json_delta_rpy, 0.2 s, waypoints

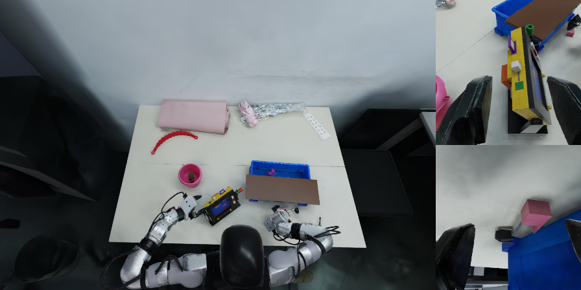R 229 -249 38, 26 -39 -88, 83 55 0, 80. L 238 133 206, 55 -72 -43, -79 -61 0, 50. Camera 15 51 1146, 47 3 -88, 4 -100 -1

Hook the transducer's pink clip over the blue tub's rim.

{"right": {"position": {"x": 6.3, "y": -7.8, "z": -9.4}, "rotation": {"roll": -0.5, "pitch": 0.0, "yaw": 0.9}, "grip": 1.00}, "left": {"position": {"x": -0.2, "y": -0.1, "z": -0.1}, "rotation": {"roll": -0.1, "pitch": 0.1, "yaw": 0.0}}}
